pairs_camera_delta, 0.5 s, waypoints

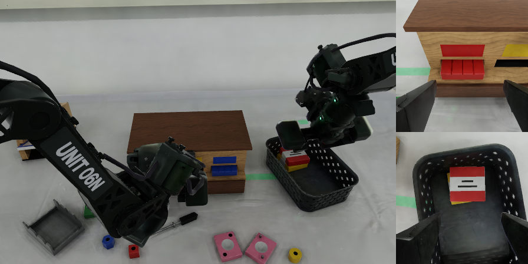R 248 34 706, -7 50 86, 98 -12 15, 65. L -81 98 646, -5 -10 99, 100 -3 4, 68. Camera 561, 0 -78 -62

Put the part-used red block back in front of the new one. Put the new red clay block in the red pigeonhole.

R: position x=-2 y=+7 z=+13 rotation rx=+0.0 ry=+0.1 rz=-0.1 grip=-1 | L: position x=-7 y=-2 z=+7 rotation rx=+0.2 ry=+0.0 rz=+0.1 grip=+1
